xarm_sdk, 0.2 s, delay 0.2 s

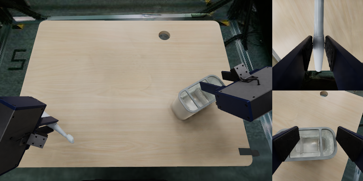R 516 -289 150, 54 27 -79, 44 -90 0, 68. L 402 175 116, 35 -12 -93, -82 44 -36, 22. Camera 314 -59 579, 38 -1 -93, -1 -100 1
right.set_servo_cartesian([515.7, -289.2, 149.5, -179.8, -37.4, 26.0])
right.set_gripper_position(676)
left.set_servo_cartesian([402.1, 175.0, 115.7, -158.7, 3.0, -116.9])
left.set_gripper_position(214)

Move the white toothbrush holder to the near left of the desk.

right.set_servo_cartesian([516.6, -322.6, 122.6, -179.7, -37.2, 27.4])
right.set_gripper_position(678)
left.set_servo_cartesian([400.4, 170.8, 115.3, -158.7, 2.8, -117.3])
left.set_gripper_position(0)
